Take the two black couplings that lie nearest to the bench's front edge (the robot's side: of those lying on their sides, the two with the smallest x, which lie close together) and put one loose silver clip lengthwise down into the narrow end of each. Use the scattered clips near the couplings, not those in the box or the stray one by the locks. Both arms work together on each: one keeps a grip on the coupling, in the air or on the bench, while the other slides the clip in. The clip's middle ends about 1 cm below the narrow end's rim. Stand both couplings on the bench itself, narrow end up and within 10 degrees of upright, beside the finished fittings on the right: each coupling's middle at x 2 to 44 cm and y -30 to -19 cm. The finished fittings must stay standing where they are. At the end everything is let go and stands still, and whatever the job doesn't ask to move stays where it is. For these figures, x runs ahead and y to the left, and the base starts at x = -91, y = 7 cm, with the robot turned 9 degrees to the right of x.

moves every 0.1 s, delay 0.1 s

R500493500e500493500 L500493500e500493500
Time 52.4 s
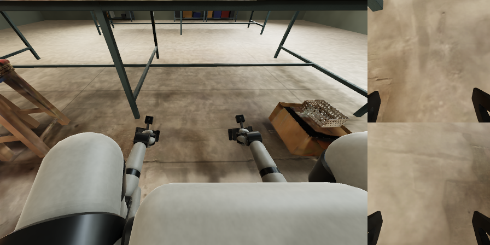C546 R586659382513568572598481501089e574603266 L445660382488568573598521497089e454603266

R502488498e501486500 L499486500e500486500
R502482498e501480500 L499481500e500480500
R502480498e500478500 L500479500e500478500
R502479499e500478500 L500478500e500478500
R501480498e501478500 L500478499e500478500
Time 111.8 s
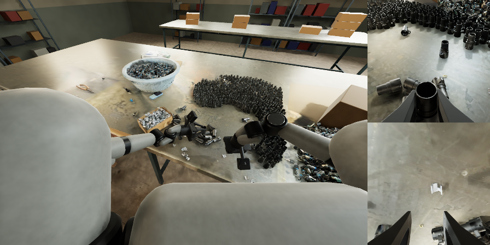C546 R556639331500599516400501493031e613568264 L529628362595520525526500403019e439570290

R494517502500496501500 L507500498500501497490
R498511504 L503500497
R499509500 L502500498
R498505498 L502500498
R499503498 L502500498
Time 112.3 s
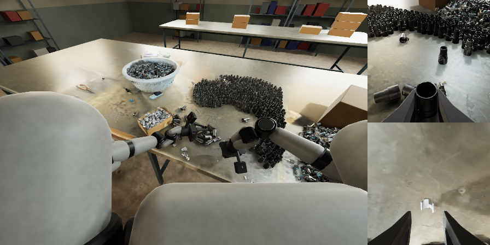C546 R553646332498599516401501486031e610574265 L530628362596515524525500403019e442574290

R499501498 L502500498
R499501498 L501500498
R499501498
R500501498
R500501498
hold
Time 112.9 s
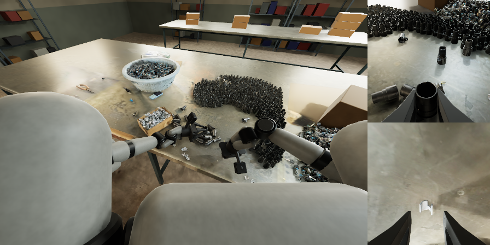C546 R553646332498599516401500486031e610574265 L531629362596515524524499403019e442574290

hold
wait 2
R500502501
R500504503
R500505503
R499505503
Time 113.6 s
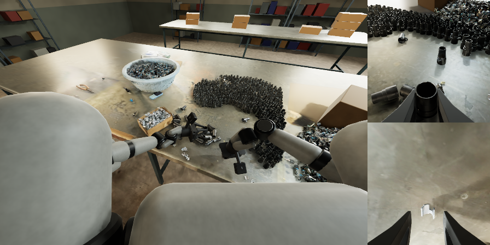C546 R554648332498599516401500486031e609575265 L531628362596515524524499403019e442574290

R499504502
R499505501
R499505501
R499506500
R498504500
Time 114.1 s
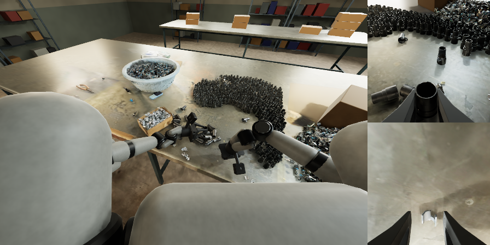C546 R554651333498599516401500486031e608577265 L531628362596515524524499403019e442574290

R498502500
R499501501
R499501500
hold
R499501500
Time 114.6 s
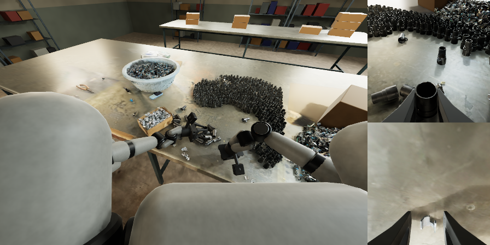C546 R554653333498599516401500486031e607578265 L531628362596515524524499403019e442574290

hold
R500500500
hold
R500499499
R501498499
R501498498
R500497498
R501497498
R501498499
R500498500
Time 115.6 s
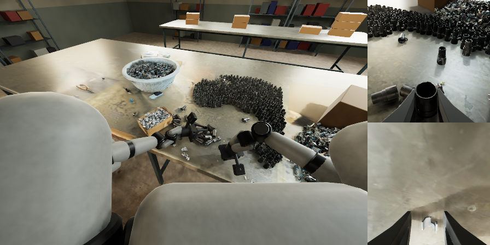C546 R554653333498599516401500485031e607578265 L531628362596515524524499403019e442574290

R500498500
R500497500500500500468
R500497500500500500468
R499498500500500500482
R500498501500500500487
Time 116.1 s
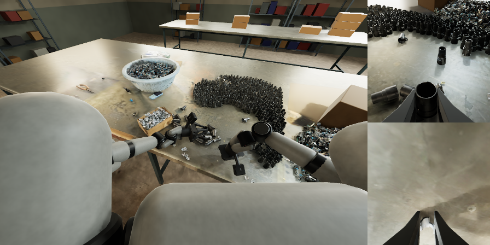C546 R554652332498599516401500485013e608578265 L531628362596515524524499403019e442574290

R500498501500500500487
R500498500500500500487
R500492500500509500490
R501486500499519500490
R504480498495528500490
R507478497492535501490
R508475498489536503490 L507499495
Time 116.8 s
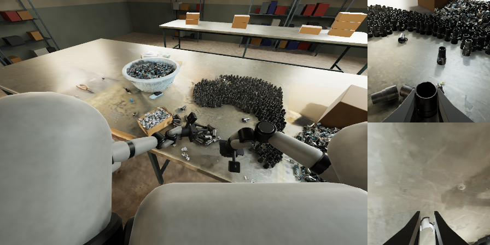C546 R554646333501599512402499517013e610575264 L531628362596515524524499403019e442574290

R509476496487535505490 L513500491
R510477497487534508490e514472500 L521502484
R510476497487533511490e516466500 L526504481499500501490
R513474500488532513490 L531502478
R512473503490532516490 L530500479
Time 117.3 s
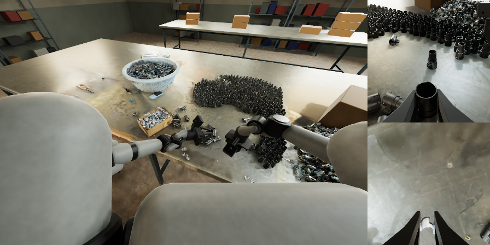C546 R557634330485598490431497573013e616564262 L539629356596515524524499403019e443575289

R512476500492531519490 L529500480499500500490
R513481496492530520490 L529501480
R516481496493530521490 L530501479
R517480498496530522490e505435495 L530501479499500501490
R520480500499529522490 L529501479
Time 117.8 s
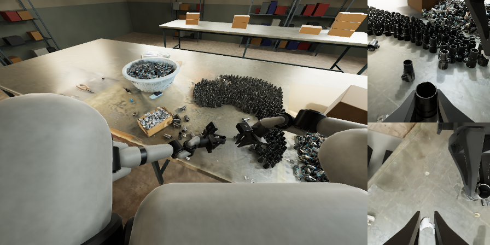C546 R561620330439580499488493599013e622542257 L554630344596516524524497403019e447578289

R520478503502529523490 L529500480e511510497
R514479510506526521490 L526500482e511511496
R508485512507524520490 L523500483
R499494511507520517490 L517499489
R495503508506516514490 L514500490
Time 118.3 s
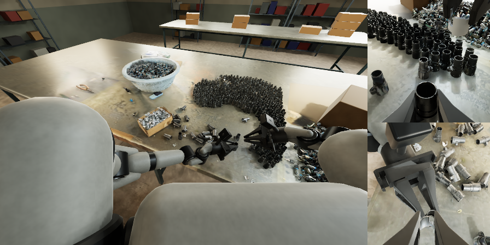C546 R565612333421553531531490595013e622528255 L565631337596517523524497403019e451582288

R495510504503509508490 L508496495
R498513501501503503490 L503492498
R502512501 L501491500
R501510501 L499493501
R500505502 L496498503
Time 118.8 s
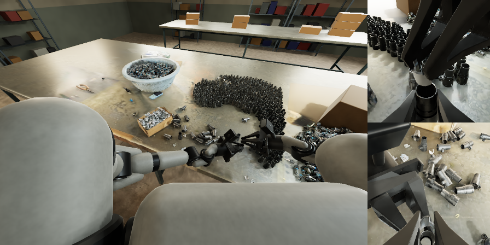C546 R564616334420544542542491590013e622535255 L569628334596515523523497403019e453582288

R501502501 L497500502
R502501501 L497501501
R502501501 L498500501
R502500501 L498500501
L498500502
L498500502
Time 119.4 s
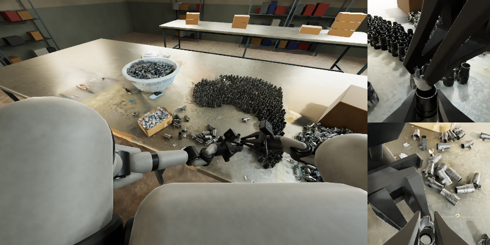C546 R564617335420544542542491590013e623536255 L568628334596516523524497403019e452582288

hold
hold
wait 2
R502500501
R503502501
R502503500
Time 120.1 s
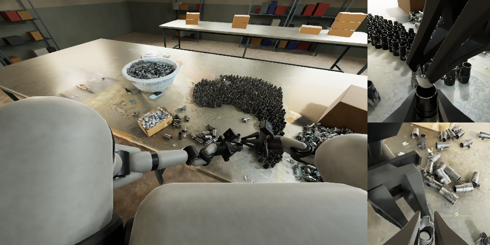C546 R565618335421544542543491590013e623537255 L568628335596516523524497403019e452582289

R499503499
R499503499
R499503499
hold
hold
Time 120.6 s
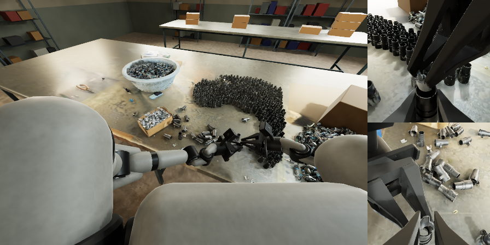C546 R565620335421544543543490590013e623539255 L568628335596516523524497403019e452582289

hold
hold
hold
hold
hold
hold
R499498499
R499498498
R499498498
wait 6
R499500500
hold
R498501500
R498501500
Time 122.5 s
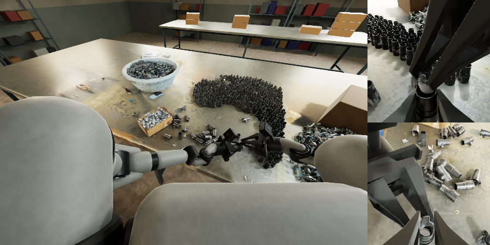C546 R565620335421544542542490590013e623539255 L568628335596516523524497403019e452582289

R497501500
R496501500
R496503500
R497504500
R498505500
